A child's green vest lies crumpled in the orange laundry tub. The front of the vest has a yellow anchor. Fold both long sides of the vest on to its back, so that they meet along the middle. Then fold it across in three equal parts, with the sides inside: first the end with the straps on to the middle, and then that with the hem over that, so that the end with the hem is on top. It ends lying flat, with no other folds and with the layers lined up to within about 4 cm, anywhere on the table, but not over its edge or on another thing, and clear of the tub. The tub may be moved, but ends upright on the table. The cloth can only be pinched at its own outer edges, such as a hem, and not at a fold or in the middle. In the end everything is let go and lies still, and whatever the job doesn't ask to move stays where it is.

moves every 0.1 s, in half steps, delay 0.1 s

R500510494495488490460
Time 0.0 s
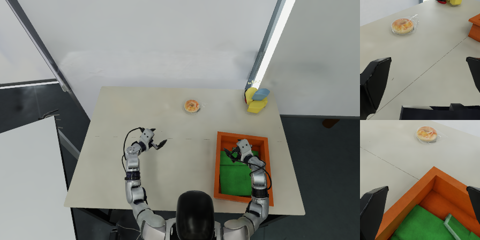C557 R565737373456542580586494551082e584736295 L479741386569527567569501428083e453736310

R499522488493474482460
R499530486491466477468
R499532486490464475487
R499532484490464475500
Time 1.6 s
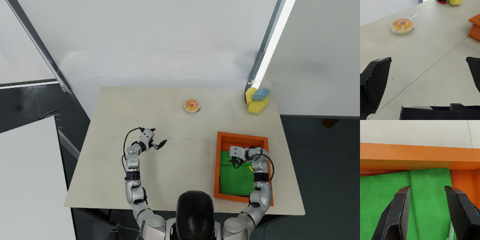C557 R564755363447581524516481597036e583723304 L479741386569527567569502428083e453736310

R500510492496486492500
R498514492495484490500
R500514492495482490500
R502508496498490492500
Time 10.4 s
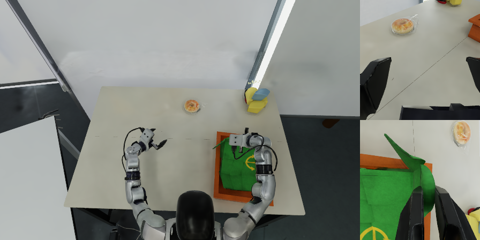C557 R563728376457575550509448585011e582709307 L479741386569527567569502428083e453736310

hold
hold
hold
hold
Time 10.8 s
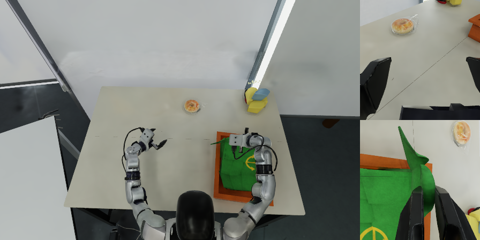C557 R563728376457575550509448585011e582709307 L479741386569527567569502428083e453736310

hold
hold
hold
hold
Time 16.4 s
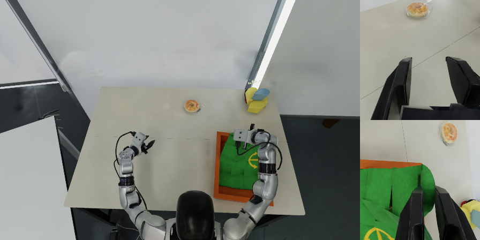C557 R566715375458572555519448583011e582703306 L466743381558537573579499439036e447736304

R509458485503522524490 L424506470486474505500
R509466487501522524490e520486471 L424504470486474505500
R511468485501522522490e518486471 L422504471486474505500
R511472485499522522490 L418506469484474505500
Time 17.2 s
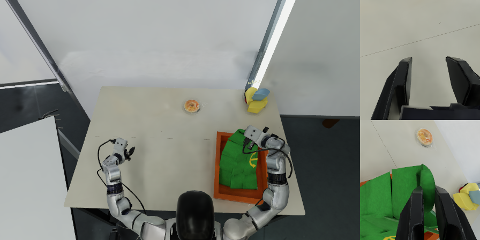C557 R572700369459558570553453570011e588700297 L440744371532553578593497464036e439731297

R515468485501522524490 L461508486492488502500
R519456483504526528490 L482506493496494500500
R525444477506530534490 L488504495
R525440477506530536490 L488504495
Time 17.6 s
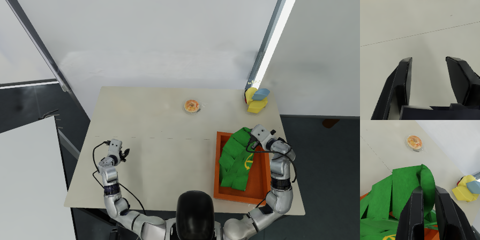C557 R575693367462550577570461560011e589698294 L435745369527557578595496469036e438729296

R527436474504528538490 L488502495
R529432474504526538490 L488502495
R523458485502518526490 L490502497
R527464486502516526490 L494502498
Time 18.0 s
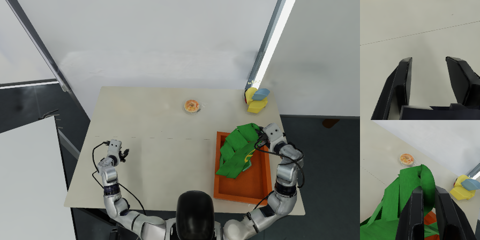C557 R579680362464538585584475547011e589694292 L435745369527557578595496470036e438729295

R531454486504518530490 L496500498
R525458488504514526490
R525464488499514524490
R525468490499514524490
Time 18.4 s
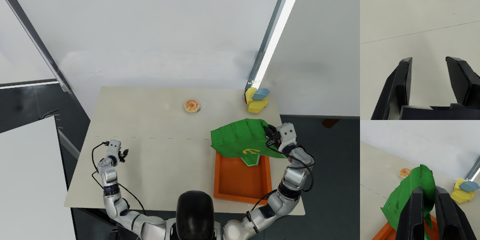C557 R583670358466527590591487539011e587690291 L434745369526557578596496471036e438729295

R524468493499514524490
R518490499495510516490
R516494501495510512490
R514494501495508510490
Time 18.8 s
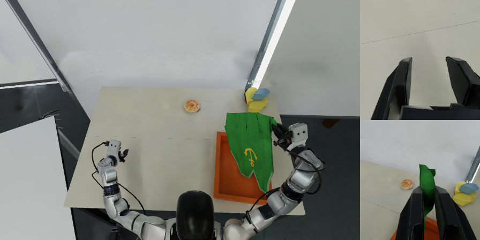C557 R587662355468520593595499533011e585686291 L434745369526557578596496471036e438729295

R510492501496508508490
R510498503494508506490
R508500504494506504490
R506500506494506504490
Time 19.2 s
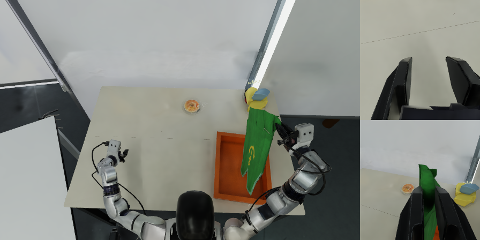C557 R589658354470516594595505529011e583683290 L434745369526557578596496471036e438729295

R506500506494506504490
R506500506496504504490
R504504506496504502490
R502508508
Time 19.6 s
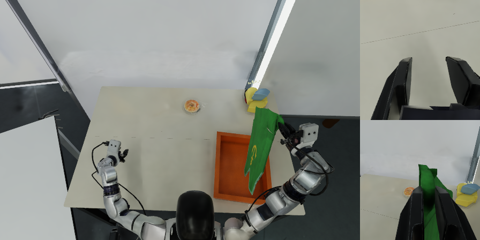C557 R590656353471514595596510528011e582681290 L434745369526557578596496471036e438729295

R498510508494502496490
R496510508494502496490
R497512510494502496490
R497512510496500496490
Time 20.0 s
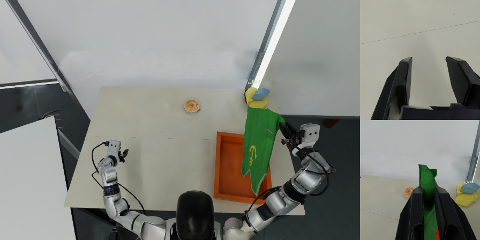C557 R590656353472515595596510527011e582680290 L434745369526557578596496471036e438729295

R498510506
R498504504
hold
hold
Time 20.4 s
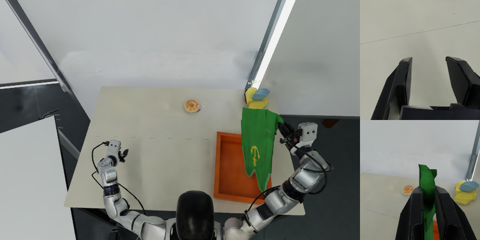C557 R590657354472517595596509526011e582681290 L434745369526557578596496471036e438729295

hold
hold
hold
hold
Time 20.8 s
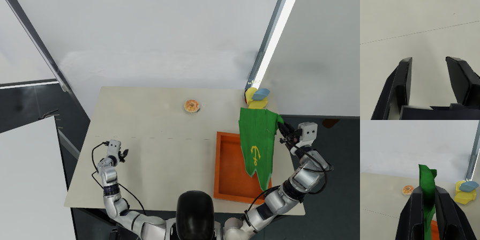C557 R590657354472517595596509526011e581681291 L434745369526557578596496471036e438729295

hold
hold
hold
hold
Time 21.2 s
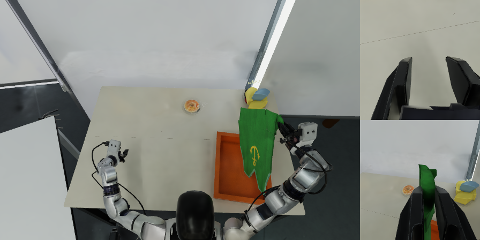C557 R590657354472517595596509526011e581681291 L434745369526557578596496471036e438729295

hold
hold
hold
hold
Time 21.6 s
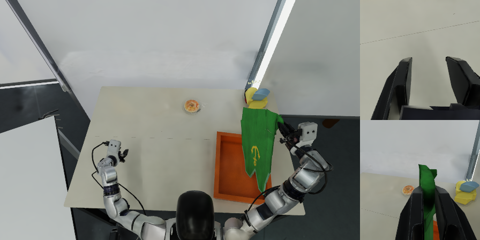C557 R590657354472517595596509526011e581681291 L434745369526557578596496471036e438729295

hold
hold
hold
hold
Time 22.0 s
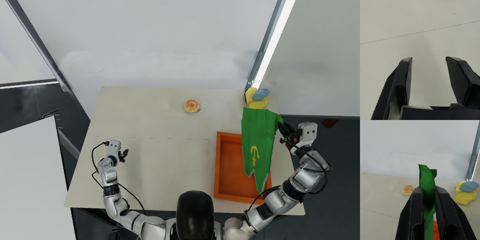C557 R590657354472517595596509526011e581681291 L434745369526557578596496471036e438729295

hold
hold
hold
hold
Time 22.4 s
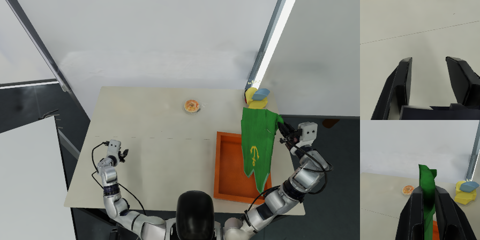C557 R590657354472517595596509526011e581681291 L434745369526557578596496471036e438729295

hold
hold
hold
hold
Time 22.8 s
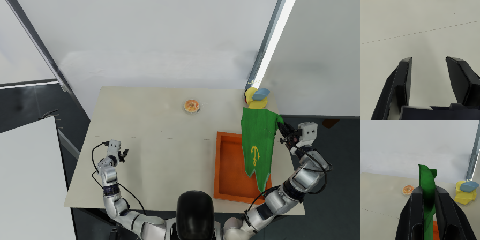C557 R590657354472517595596509526011e581681291 L434745369526557578596496471036e438729295

hold
hold
hold
hold
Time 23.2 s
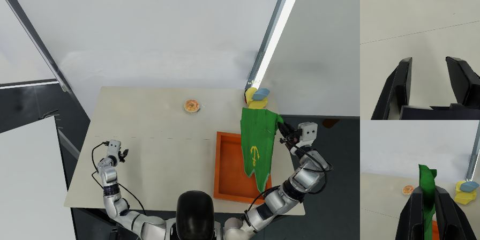C557 R590657354472517595596509526011e582681291 L434745369526557578596496471036e438729295

hold
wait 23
R480520499498490508490
R458540500497478518490
R436550498498466526490
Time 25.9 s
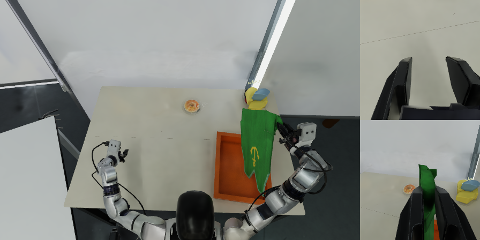C557 R589661355470518594595512528011e583683291 L434745369526557578596496471036e438729295

R423540490502460530490
R427534484506462530490
R429530482508462528490
R449510481509472519490
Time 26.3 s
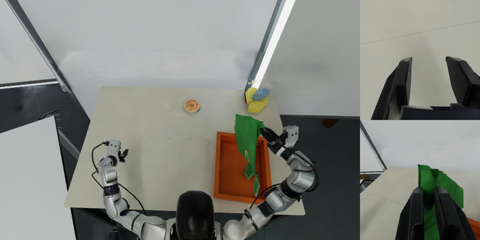C557 R577674357449517585585529545011e587695295 L434745369526557578596496471036e438729295

R455510481509474516490
R449526485507474514490
R447538489503474512490
R445530483507474510490
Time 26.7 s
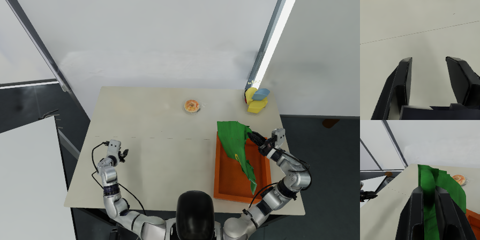C557 R568681357435511575573536558011e588705298 L434745369526557578596496471036e438729295

R447532485506474508490
R445542487504474508490e502552498
R445540487504476504490e503546490
R441540485504476502490
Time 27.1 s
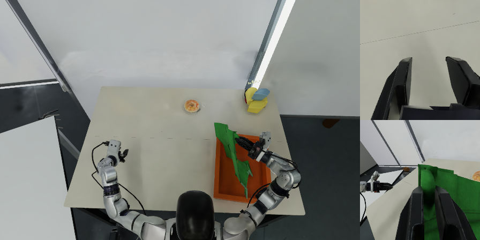C557 R557691356423507563560540569011e587716300 L434745369526557578596496471036e438729295

R437540486504476500490
R441544483502480498490
R441544481502482496490
R443544483500484496490e501526486
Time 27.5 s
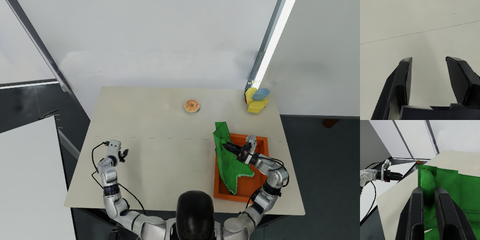C557 R546700354415507552550541576011e586724300 L434745369526557578596496471036e438729295

R443544483500488494490e503524484
R441546483500488496490
R437544484500488496490
R443546485500496494490
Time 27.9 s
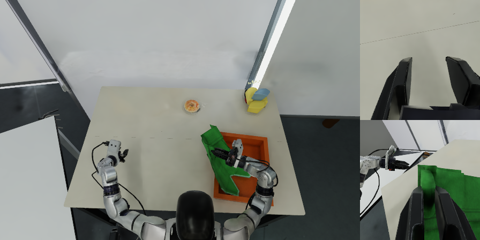C557 R534710352411511544544542580011e584730299 L434745369526557578596496471036e438729295

R445548487500500494490
R445548485500502494490
R447548487502502492490
R447550487501502488490
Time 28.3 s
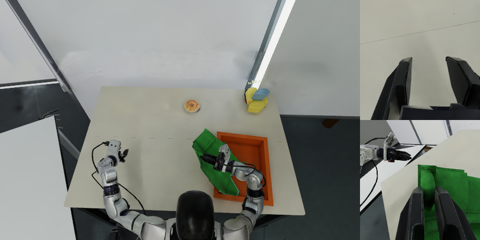C557 R523720350410514542544542579011e579738299 L434745369526557578596496471036e438729295

R447552489501502486490
R449556489501504480490
R451560487500502474490
R455562487502502472490
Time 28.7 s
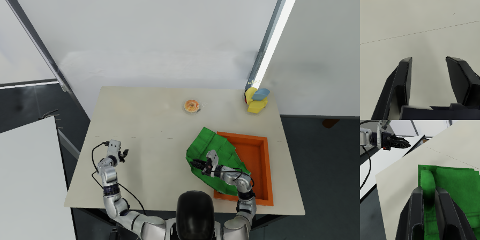C557 R513730347412522542547539579011e574743299 L434745369526557578596496471036e438729295

R455564485502500468490
R453564485504500468490
R455562485504500468490
R457562485506498468490
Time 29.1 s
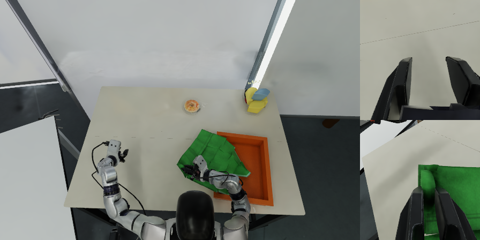C557 R503741344416537541552530580011e569745301 L434745369526557578596496471036e438729295

R457564485508498465490e475500514
R461560486508498469490
R461560486508496471490
R459562488506496472490
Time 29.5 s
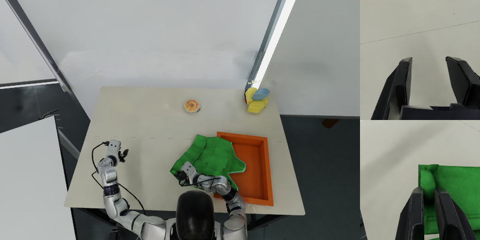C557 R495752340424551540554516582011e563746303 L434745369526557578596496471036e438729295

R457564488506494472490
R461568488504494472490
R465570488504492472490
R465564490505492476490
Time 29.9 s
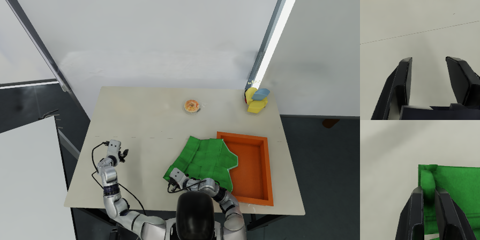C557 R487763337431562537551506586011e556747304 L434745369526557578596496471036e438729295

R480544495503496484490
R482536497503498486490
R484532497503496488490
R482530499503496488490
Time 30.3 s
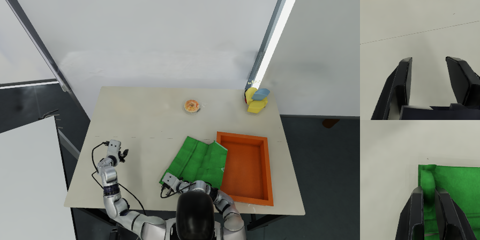C557 R481772334436569535548500588011e551747305 L434745369526557578596496471036e438729295

R488526501501498490490
R488518501502498494490
R492514500502500496490
R496510502502500496490
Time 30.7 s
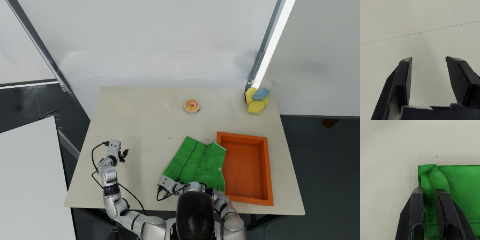C557 R478776333439572534545497589011e548746305 L434745369526557578596496471036e438729295

R500510502
R504512506
R502510506500502498526
R500510506500502498526
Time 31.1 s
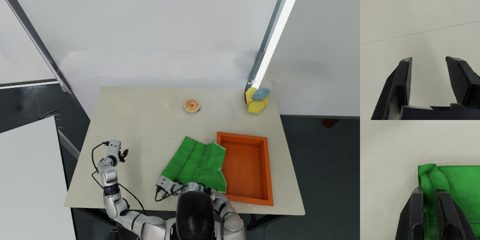C557 R477777333440572534545496589014e546746305 L434745369526557578596496471036e438729295

R496498506500502500519
R492490506
R496490508
R500492508
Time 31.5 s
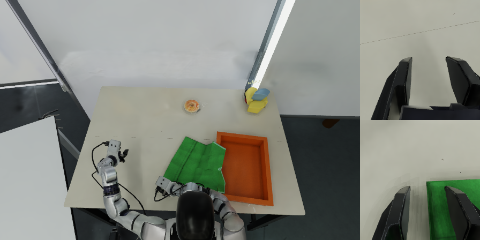C557 R476778333440573533545496589036e546746305 L434745369526557578596496471036e438729295

R502494508
R502494506
R502494506
R502494506
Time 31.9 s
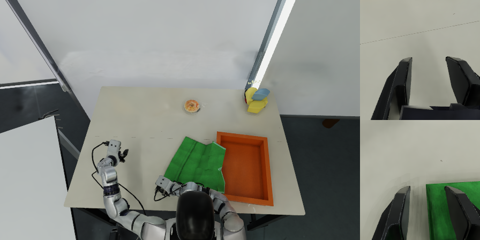C557 R476778334440573534545495589036e545746305 L434745369526557578596496471036e438729295

R502494504
R500496502
hold
hold
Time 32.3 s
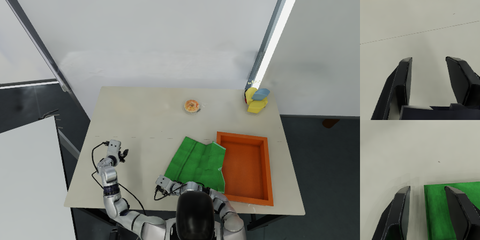C557 R476777334440573534545496589036e545745306 L434745369526557578596496471036e438729295

hold
R508470496
R516442491
R517440489
R530444496 L520506497
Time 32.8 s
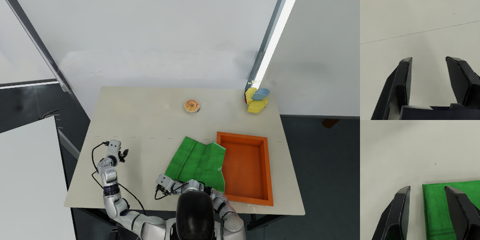C557 R478771334440572534546496589036e545745306 L434745369526557578596496471036e438730295

R544444503500504500500 L542512492498502502500
R552440507500506502500 L553514489
R561454512500508502500e539486516 L565514486498506500500
R569470518498508502500e565480518 L573518484498506500500
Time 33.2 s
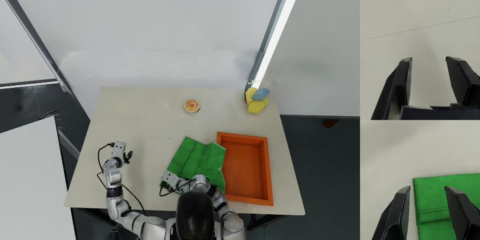C557 R485760335440571537548495588036e546744307 L440748367526559577595497470036e439733295

R571476522498510504500 L579520483498506500500
R539484508496504506500 L553512489
R543482514498506506500 L551512487498504502500
R557484521498510504500e564478500 L559518484496504502500
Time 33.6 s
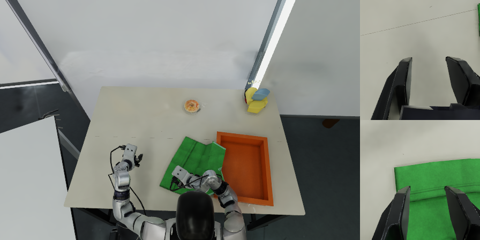C557 R496756339441570540553495585036e557741309 L452750365528559575594497467036e442739295

R572482526498510504500e580470497 L577524481496506502500
R543486515498506504500 L553518487
R537484512498504506500 L553516489496504502500
R556480525500510506500 L565520486496506500500
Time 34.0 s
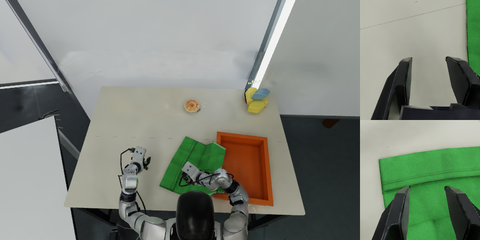C557 R506753342442570543556496582036e567737308 L461754362528561574594499466036e446743296

R574478534500514504500e567466480 L591524479494512496500
R552486525500510502500e555466485 L565516484496508496500
R548484525500510504500 L567518482496510498500
R552482525500510506500 L571522484496508498500
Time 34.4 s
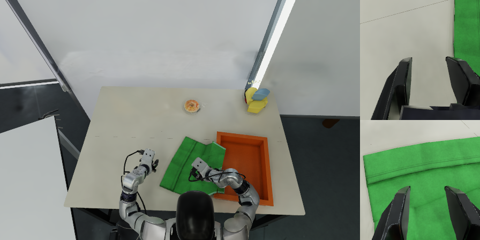C557 R517750346444569546561497579036e576732306 L471756360529563572593499463036e447744296

R576478538502516504500 L587524481494510498500
R552482527502512504500e539472478 L561516484496508498500
R554482529502512504500e537468476 L561518484494508498500
R558484529500512506500 L565520484496506500500e512506505
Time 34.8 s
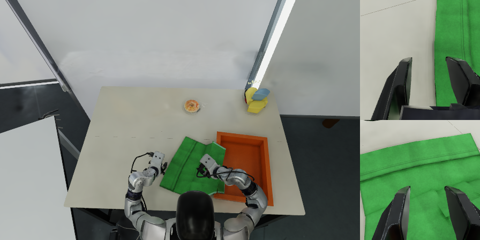C557 R526747350445567549565498576036e582729302 L482760357531564570592499460036e451746298

R562482532500514506500 L575520482496508498500e508502506
R556482531502514504500 L563518484496506498500
R550482529502512504500 L557516485496506496500
R544488525502510502500 L547512487496506498500
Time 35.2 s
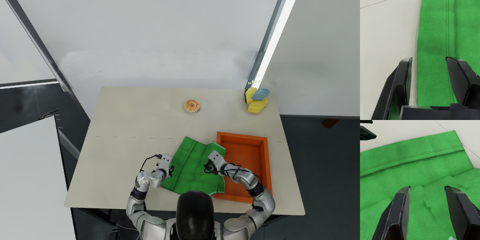C557 R535745353446566551568499573036e587725299 L492763355532566568591499458036e452747299

R539490522502510502500 L539508490498506498500e496492508
R535492518502510502500 L534506492498506498500e490488507
R531492516502510502500 L532506492
R529490516502508502500 L534504492498504496500
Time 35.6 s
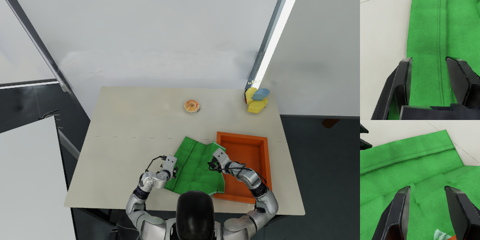C557 R539744355446566553570500571036e589723297 L496765354532567567590500457036e453746300

R529492516502508500500 L528502494
R531492516502508500500 L528502494
R527494514502508500500 L524502495498504496500e502498506
R521496513500508500500 L518500497e498496504
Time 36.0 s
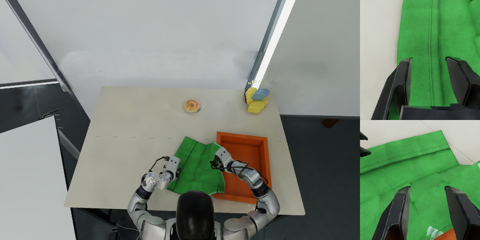C557 R542743356447565554571500570036e589722296 L499765353533567567590499456036e454747300

R517498511500506500500 L514500497
R517498509500506500500 L512500497
R514498507 L510500497
R515498509502506500500 L508500498
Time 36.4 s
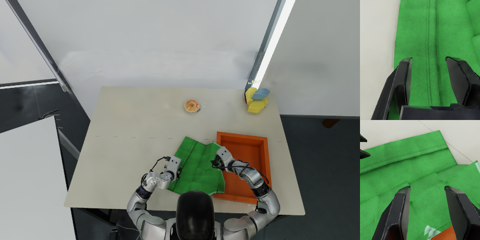C557 R543743357447565554572501570036e590722296 L500765353534567566590499456036e453746301

R510498507 L506498500
R508496506 L506498500
R504498502 L504500500
hold
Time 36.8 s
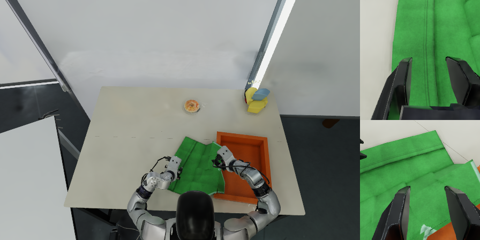C557 R544742357448565556573500568036e590722296 L501765353535567566589498455036e454746301

hold
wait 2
L508524508500494502500
L517542515498490502500
L519550519496486502500
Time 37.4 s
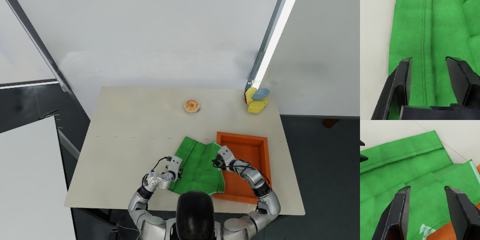C557 R544742358448565556573500568036e590722295 L503767353535567566590497456036e455747301

L507536516498488504500
L505532510498492504500
L504530508498494504500
L506528506498494502500
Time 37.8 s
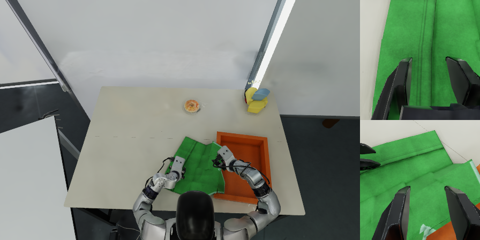C557 R544742358448565556573500568036e590722295 L505774356530568567592497462036e459750301

L506524506
L504518504
L502516502
L500516500
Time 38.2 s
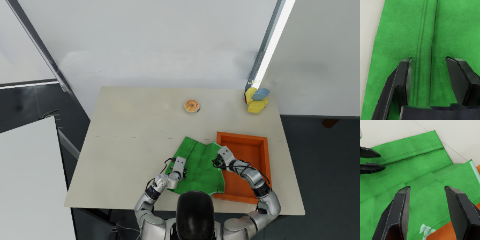C557 R544742358448565556573500568036e590722295 L506777357528569567593497464036e461751300

L502516500
L502516500
L500512500500498502464
L500508498500498502464
